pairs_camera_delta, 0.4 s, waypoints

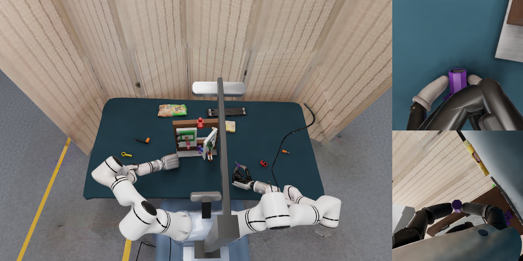R 245 204 1253, -21 -90 39, -62 43 65, 13, tips 14 97 114, 5 114 148, -8 78 94, -25 82 77, -43 76 77. L -157 197 1326, -13 41 90, 97 -13 20, 26, tips 19 95 116, 44 118 142, 34 75 79, 51 74 70, 61 80 51. Camera 1255, 0 -51 -86

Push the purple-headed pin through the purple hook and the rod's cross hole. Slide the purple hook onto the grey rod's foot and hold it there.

R: position x=+0 y=+0 z=+0 grip=-13 thumb thumb_x=+0 thumb_y=+0 thumb_z=+0 little little_x=+0 little_y=+0 little_z=+0 | L: position x=-1 y=+1 z=+2 rotation rx=-0.2 ry=-0.2 rz=+0.3 grip=-1 index index_x=+0 index_y=-1 index_z=+0
